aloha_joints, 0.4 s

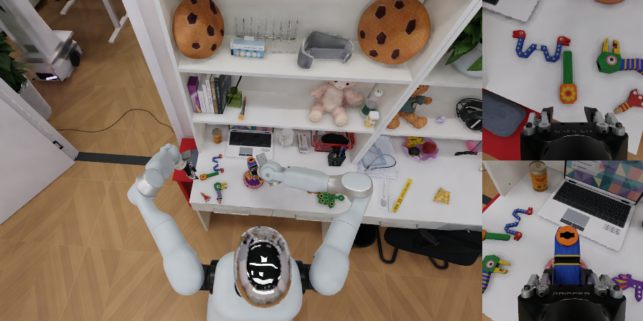R joints 26 61 -80 97 129 -26 47, 579 -22 174, 49 19 -85, 39 -92 2, 44. L joints -30 -54 121 -53 -71 3 50, 603 323 61, 10 -31 -95, -95 -31 0, 53. Camera -86 42 1442, 49 1 -87, 0 -100 -1
[-0.523, -0.938, 2.110, -0.928, -1.246, 0.054, 0.874, 0.52, 0.459, 1.065, -1.389, 1.701, 2.255, -0.449, 0.820, 0.43]

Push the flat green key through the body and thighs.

[-0.523, -0.938, 2.110, -0.927, -1.246, 0.054, 0.874, 0.51, 0.483, 1.094, -1.437, 1.640, 2.316, -0.442, 0.779, 0.00]
